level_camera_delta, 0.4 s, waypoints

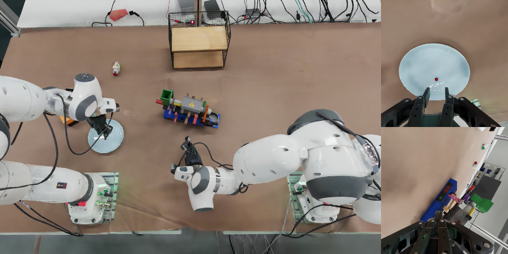R -32 969 278, -21 40 89, -52 -82 24, 0. L -456 982 309, -16 93 -34, 90 -1 -44, 32. Camera 1055, -2 94 33, 100 2 0

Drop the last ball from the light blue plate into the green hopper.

R500500500500500500499 L495513501500496502501
